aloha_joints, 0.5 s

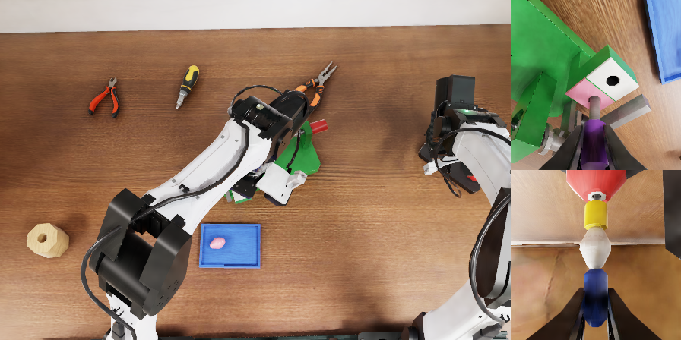R joints -8 106 69 -37 53 -109, 356 -439 127, 6 -82 -57, 100 6 3, 15. L joints -37 116 95 -74 -14 78, 321 67 111, 9 25 -96, -90 43 3, 14. Camera 39 34 883, 36 0 -93, -2 -100 -1
[-0.645, 2.024, 1.656, -1.285, -0.252, 1.359, 0.15, -0.140, 1.852, 1.209, -0.639, 0.919, -1.898, 0.16]

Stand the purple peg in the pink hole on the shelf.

[-0.648, 2.025, 1.657, -1.294, -0.253, 1.356, 0.00, -0.139, 1.869, 1.209, -0.634, 0.923, -1.892, 0.00]
